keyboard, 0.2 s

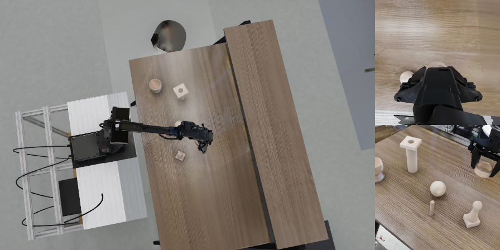R 37 1219 169, -1 100 1, 25 2 -97, 39. Camera 1323, -1 98 18, 100 1 0

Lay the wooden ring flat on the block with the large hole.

> a10 r7 w26 x39
